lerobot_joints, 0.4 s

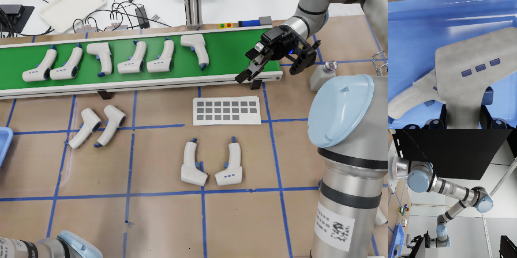R joints 84 -37 46 1 -48 78, 546 -114 318, -65 75 14, 2 -16 99, 88. L joints -28 -107 -112 -42 93 163, 379 819 105, 3 17 -99, -98 20 0, 40. Camera 178 -13 815, 40 4 -91, -3 -100 -5
{"right_j1.pos": 84.3, "right_j2.pos": -37.4, "right_j3.pos": 46.1, "right_j4.pos": 1.1, "right_j5.pos": -47.9, "right_j6.pos": 77.6, "right_grip.pos": 100, "left_j1.pos": -28.4, "left_j2.pos": -107.0, "left_j3.pos": -111.6, "left_j4.pos": -41.5, "left_j5.pos": 92.6, "left_j6.pos": 163.3, "left_grip.pos": 46}

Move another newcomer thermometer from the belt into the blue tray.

{"right_j1.pos": 84.3, "right_j2.pos": -37.4, "right_j3.pos": 46.1, "right_j4.pos": 1.1, "right_j5.pos": -47.9, "right_j6.pos": 77.6, "right_grip.pos": 100, "left_j1.pos": -24.4, "left_j2.pos": -105.9, "left_j3.pos": -116.8, "left_j4.pos": -37.5, "left_j5.pos": 93.2, "left_j6.pos": 158.3, "left_grip.pos": 0}
